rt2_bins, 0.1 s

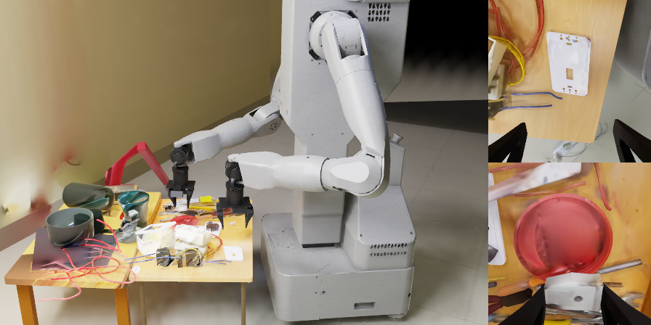R 513 -66 63, 0 -2 -100, 99 -15 1, 45. L 332 201 103, 1 -7 -100, -100 0 -1, 74. Base. Camera 458 1785 908, -9 -93 -34, -99 10 0

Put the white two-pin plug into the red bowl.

0 123 140 127 131 130 128 255 128 131 129 129 129 127 40 128 128 128
